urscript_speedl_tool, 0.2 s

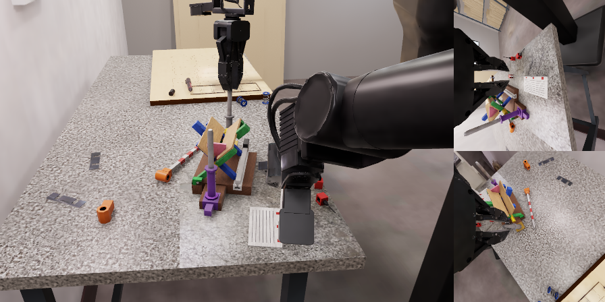R 9 315 927, -2 99 -15, 62 13 78, 22. L 113 397 600, 7 71 71, -100 0 9, 25. Camera 499, 0 48 88, 100 0 0

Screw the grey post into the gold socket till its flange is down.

speedl(in_tool([0.000, 0.000, 0.032, 0.00, 0.00, 0.00]), a=5) # right
rq_move(203) # right
speedl(in_tool([0.000, 0.000, 0.000, 0.00, 0.00, 0.00]), a=5) # left
rq_move(191) # left
